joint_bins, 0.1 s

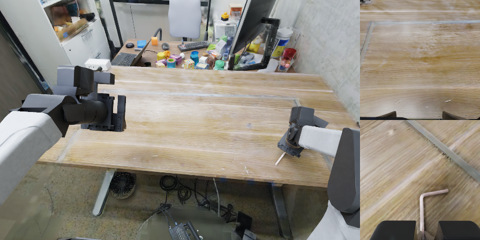R joints -13 109 65 -10 18 24, 419 -379 13, 49 -42 -76, -67 -75 -2, 3. L joints -1 73 70 -42 1 0, 335 244 202, 71 -2 -70, -2 -100 1, 73. Camera -21 -6 624, 69 7 -72, 9 -100 -1

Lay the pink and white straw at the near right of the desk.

128 128 128 128 128 128 8 128 128 128 128 128 128 252
